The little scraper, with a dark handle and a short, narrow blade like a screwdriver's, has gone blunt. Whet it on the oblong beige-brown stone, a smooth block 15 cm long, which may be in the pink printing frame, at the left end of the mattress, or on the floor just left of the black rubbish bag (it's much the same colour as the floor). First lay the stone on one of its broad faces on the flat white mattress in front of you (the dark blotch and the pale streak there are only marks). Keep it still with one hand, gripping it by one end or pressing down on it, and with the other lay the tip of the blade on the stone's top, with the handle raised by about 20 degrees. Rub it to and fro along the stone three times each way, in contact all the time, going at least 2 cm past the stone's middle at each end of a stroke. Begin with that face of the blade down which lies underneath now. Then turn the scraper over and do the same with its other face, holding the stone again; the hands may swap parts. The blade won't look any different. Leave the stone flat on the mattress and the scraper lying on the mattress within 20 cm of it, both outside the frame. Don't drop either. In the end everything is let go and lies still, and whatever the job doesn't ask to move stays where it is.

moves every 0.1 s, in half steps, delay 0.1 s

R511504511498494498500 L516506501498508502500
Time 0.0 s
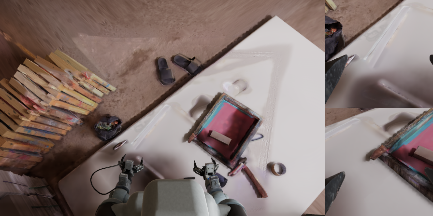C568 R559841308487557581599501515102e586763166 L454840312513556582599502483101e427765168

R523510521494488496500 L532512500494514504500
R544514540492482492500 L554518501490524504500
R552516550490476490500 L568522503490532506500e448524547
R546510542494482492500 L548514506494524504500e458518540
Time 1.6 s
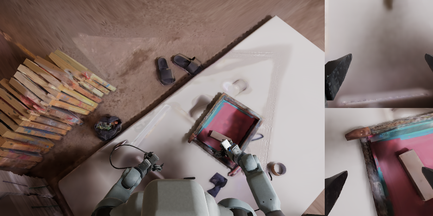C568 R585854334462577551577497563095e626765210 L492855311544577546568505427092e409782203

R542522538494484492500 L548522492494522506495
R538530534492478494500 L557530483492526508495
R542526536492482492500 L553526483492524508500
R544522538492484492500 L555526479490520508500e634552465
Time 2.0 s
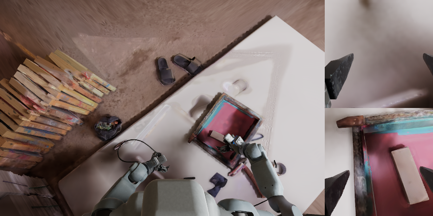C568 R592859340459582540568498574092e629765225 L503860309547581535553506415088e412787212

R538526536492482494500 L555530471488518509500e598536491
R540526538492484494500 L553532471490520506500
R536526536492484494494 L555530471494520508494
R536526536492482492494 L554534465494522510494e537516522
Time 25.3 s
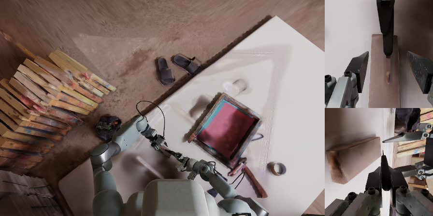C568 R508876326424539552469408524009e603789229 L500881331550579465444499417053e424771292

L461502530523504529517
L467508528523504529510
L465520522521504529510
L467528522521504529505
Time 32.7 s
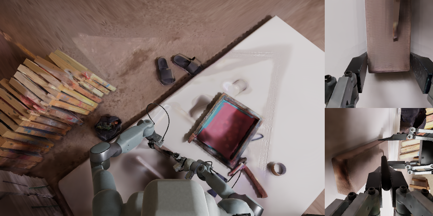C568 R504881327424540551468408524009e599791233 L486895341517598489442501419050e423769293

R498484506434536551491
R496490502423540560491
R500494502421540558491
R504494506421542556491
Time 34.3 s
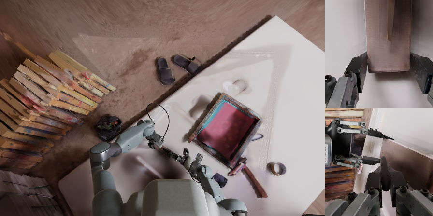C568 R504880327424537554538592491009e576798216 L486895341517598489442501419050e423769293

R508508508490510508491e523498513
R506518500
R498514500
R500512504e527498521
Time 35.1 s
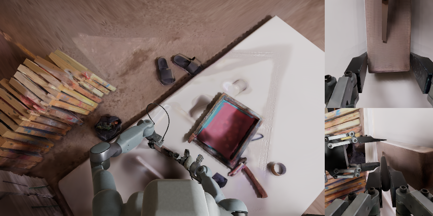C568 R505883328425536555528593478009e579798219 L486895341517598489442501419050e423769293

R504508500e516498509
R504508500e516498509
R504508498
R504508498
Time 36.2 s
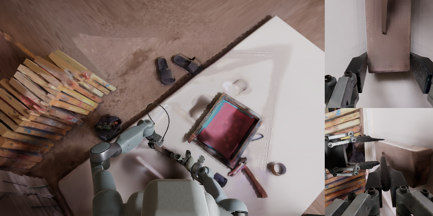C568 R508883326425535555528594479010e584796219 L486895341517598489442501419050e423769293

R562508455e561474485
R548510458
R538510460
R509510484
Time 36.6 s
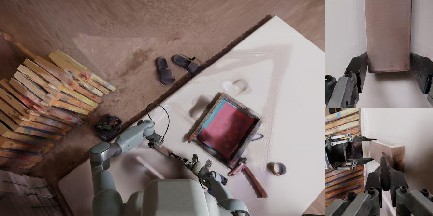C568 R519883319425535556528594479010e592793216 L486895341517598489442501419050e423769293

R482508509
R455508528e487512531
R444508537e482514539
R445510531
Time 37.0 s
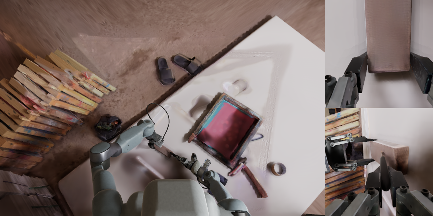C568 R514883322425535556528594478010e591793218 L486895341517598489442501419050e423769293

R453510526
R461510524
R494508500
R525508477
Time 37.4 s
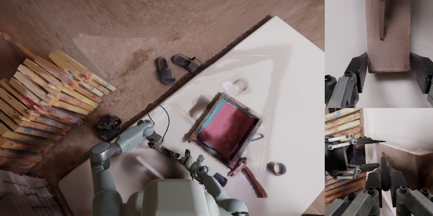C568 R506883328425535556528594478010e587796223 L486895341517598489442501419050e423769293

R554510457e549480482
R564510453e555476479
R558510453
R546508458
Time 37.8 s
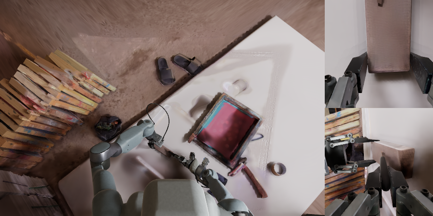C568 R514883322425535556528594479010e594793220 L486895341517598489442501419050e423769293

R544508462
R515508487
R485508511
R455508530
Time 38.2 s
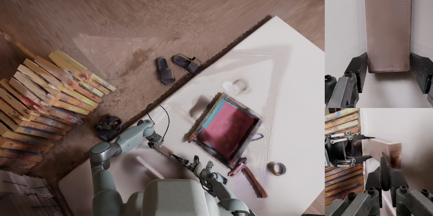C568 R519883318425535556528594479010e597791218 L486895341517598489442501419050e423769293

R444508537
R448510533
R457510526e482512533
R461510524e485508531
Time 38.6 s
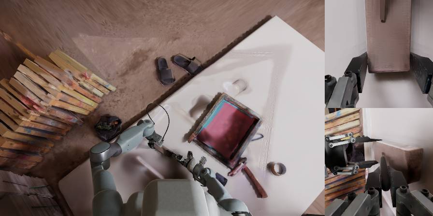C568 R509883326425535556528594478010e591794222 L486895341517598489442501419050e423769293

R492508500
R525508477
R556510457
R564510451
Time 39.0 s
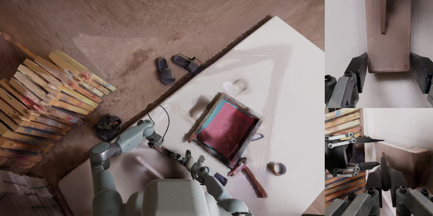C568 R508883326425535556528594479010e592794224 L486895341517598489442501419050e423769293

R560510455
R552508461
R548508464
R515510485
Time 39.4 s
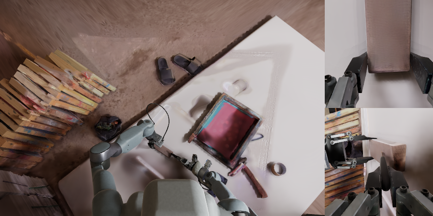C568 R518883319425535556528594479010e597791220 L486895341517598489442501419050e423769293

R482510509
R455508528
R446508535
R448508533
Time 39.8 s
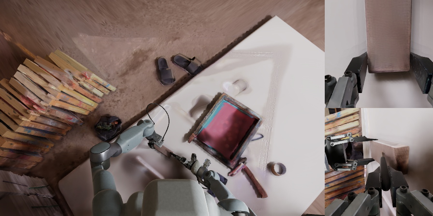C568 R514883322425535556528594479010e595792221 L486895341517598489442501419050e423769293

R455510526
R467508520
R477508513
R490500504
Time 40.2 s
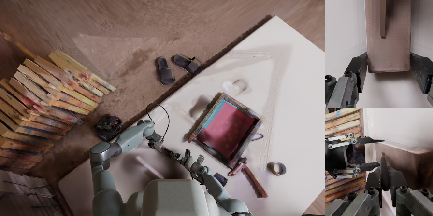C568 R506883328425535556528594478010e590795225 L486895341517598489442501419050e423769293

R498494498e516494503
R502476496e526490493
R500460496
R496464500
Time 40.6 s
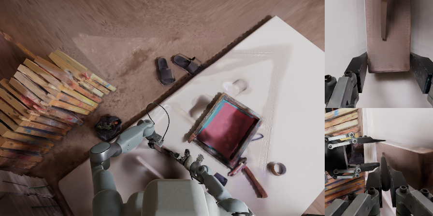C568 R505882328425538555530593477009e592794225 L486895341517598489442501419050e423769293

R496478504
R500492504
R502494502
R500494502
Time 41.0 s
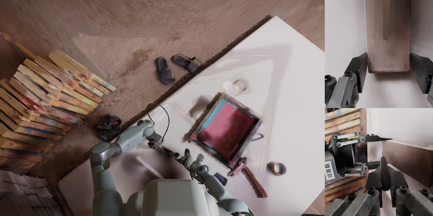C568 R505879328425537555529593478009e593793224 L486895341517598489442501419050e423769293

R498496502
hold
hold
hold
R494500498504496496491 L500502498500500500526
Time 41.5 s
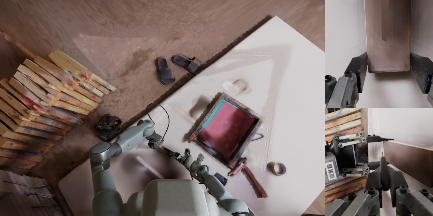C568 R505878328425537555529593478009e593793224 L486895341517598489442501419050e423769293

R488502497510492490491 L500502498500500500526
R478504495517488483491 L500482498500500502523
R472504495521486479491 L500460500500500502508
R470502493519486479491 L494436502
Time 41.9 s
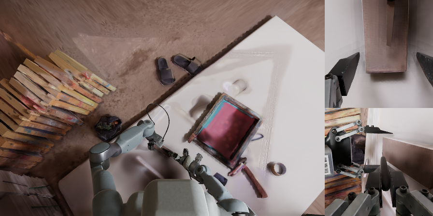C568 R502879327425539554538592487009e594793225 L486893340516598488442500418075e422769293

R472500495517486481491 L486424505
R478498497513488485491 L486430503
R480500497513488483491 L476438499
R480502497515488481491 L464440496
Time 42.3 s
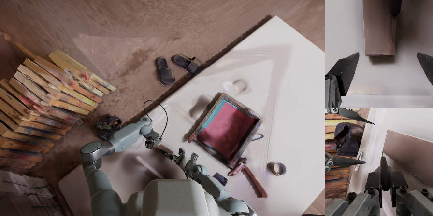C568 R498880326426543552550586501009e594793226 L482881340516598489442500419075e413763293

R478500497515490485491 L456446498
R480500497515490485491 L458448498
R478502495515488483491 L454448494
R476498497513488485491 L452452496
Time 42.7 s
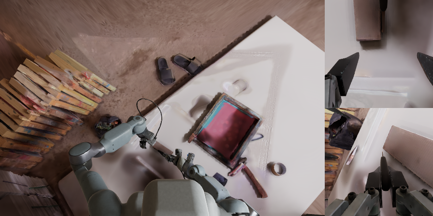C568 R494881325427546550560579514009e594793228 L473871339516598488442500418075e403757290

R476498497515488485491 L456450496
R476500497517488483491 L452448494
R476500497513490485491 L452450496
R472500497517488483491 L476470501
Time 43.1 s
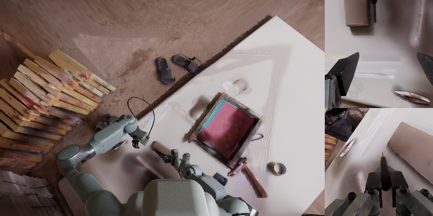C568 R490881324429550549567569527009e594794230 L463863337516598488442500418075e395752286

R468502498521484479491 L498488502
R472518493515488483491 L504494500
R478530497511492489491 L504496500
R491538486506496494491 L502496502
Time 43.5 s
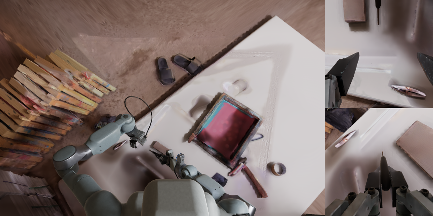C568 R485883323431552549572557540009e592795233 L461860337516598489442500419075e392750284

R497534478 L500496502
R497532474
R499536470
R501534472
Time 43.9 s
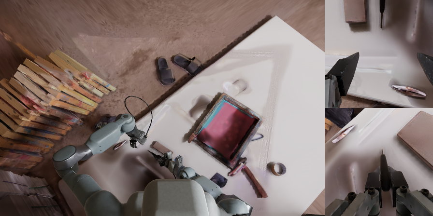C568 R483887321430551550571556542010e589796233 L461860337516598489442500419075e392750284

R503526480
R501522484
R501522486
R499524486
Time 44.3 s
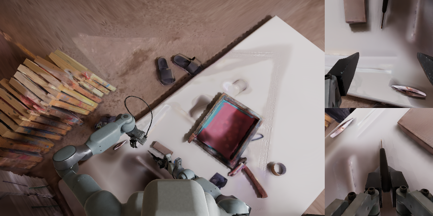C568 R482891319430552550572556542010e587796233 L461860337516598489442500419075e392750284

R501524486
R501524486
R503520488
R506516490
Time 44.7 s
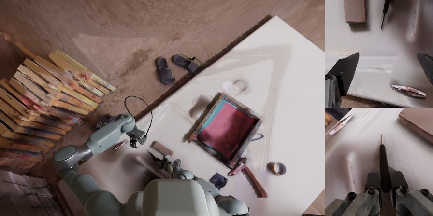C568 R481893318430551550571556542010e586797233 L461860337516598489442500419075e392750284

R506512492
R506512492
R506512492
R506510494
R506508494
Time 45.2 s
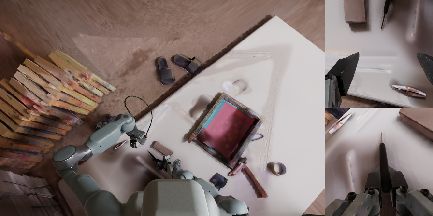C568 R481893317430552550572556542010e586797233 L461860337516598489442500419075e392750284

R506506496
R506506496
R514502501498500500514
R524496507498500500513
R531490511500500498530
R535488512500502498523
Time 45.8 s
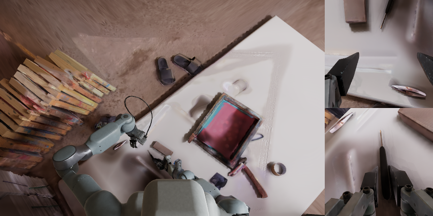C568 R483893317430552549571556542021e587796232 L461860337516598489442500419075e392750284

R522478509500502498518
R514472505500502498508
R504448504500500502508
R498426506502500504506
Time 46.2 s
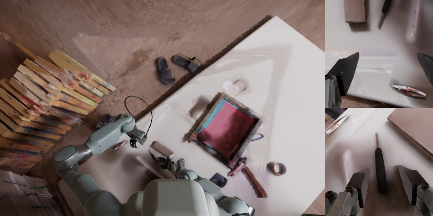C568 R488890317432554549573555541042e592794231 L461860337516598489442500419075e392750284

R498416510504500504508
R494416506502500504506
R496416506502500504508
R496414508502500504506
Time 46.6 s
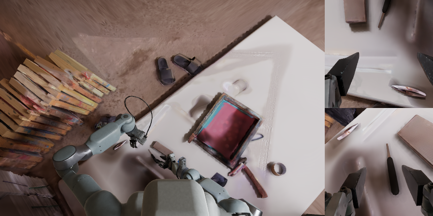C568 R489878317432555548573555541050e599791228 L461860337516598489442500419075e392750284

R496442508
R492468508e500500490
R494488506e494502492
R494488506
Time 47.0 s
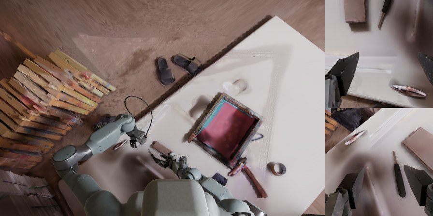C568 R489870317431554549573555541055e602789226 L461860337516598489442500419075e392750284

R494488508
R494488506
R496490506
R496492506
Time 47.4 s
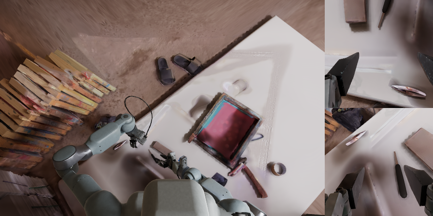C568 R489870317431554549572555541055e601790226 L461860337516598489442500419075e392750284

R498496504
R498496502
hold
hold
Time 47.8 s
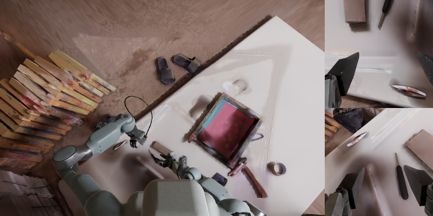C568 R488869317431553549572556542055e601790226 L461860337516598489442500419075e392750284

hold
hold
hold
hold
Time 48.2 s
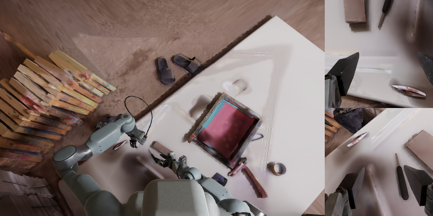C568 R488869317431553549572556542055e601790226 L461860337516598489442500419075e392750284

hold
hold
hold
hold
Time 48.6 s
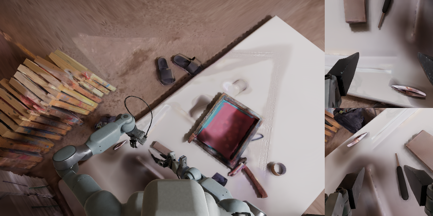C568 R488869317431553549572556542055e601790226 L461860337516598489442500419075e392750284

hold
hold
hold
hold
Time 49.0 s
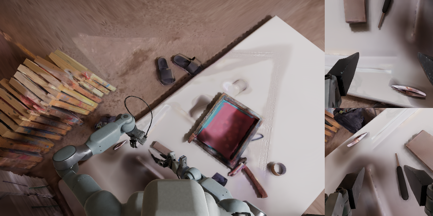C568 R488869317431553549572556542055e601790226 L461860337516598489442500419075e392750284

done
